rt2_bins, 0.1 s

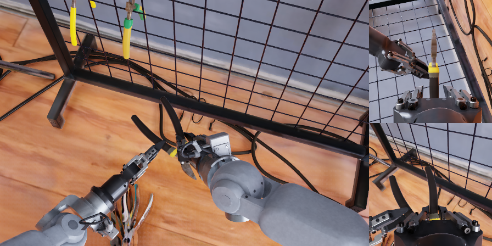R 533 74 238, 58 43 -69, 46 -87 -16, 18. L 500 119 241, 81 -59 -8, 7 22 -97, 40. Camera 122 15 1254, 40 5 -92, 12 -99 0

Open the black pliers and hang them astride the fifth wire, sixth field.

0 128 128 128 128 128 128 255 129 128 128 128 128 128 255
